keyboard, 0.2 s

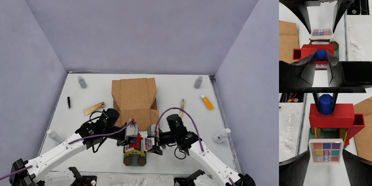R 39 837 256, -89 45 -1, 0 3 100, 70. L -32 782 257, 85 52 -3, -3 -1 -100, 20. Camera 980, -1 83 56, 100 1 0

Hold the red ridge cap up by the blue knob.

R> x41 L> x20
